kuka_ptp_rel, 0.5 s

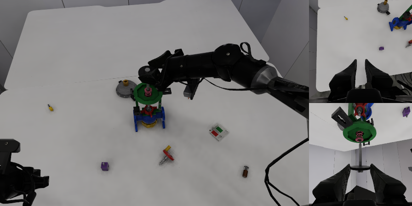R joints 23 110 -89 64 36 101, 443 14 262, 44 76 -48, -87 50 1, 51. L joints 10 51 -33 -12 45 23, 219 318 174, 50 -5 -87, -10 -100 0, 20. Camera 14 44 688, 60 -6 -80, -10 -99 0

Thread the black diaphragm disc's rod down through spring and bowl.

R: PTP_REL {A1 0.01, A2 0.19, A3 0.92, A4 1.43, A5 -0.47, A6 -1.76}
R: GRIP(10.7)
L: GRIP(20.2)
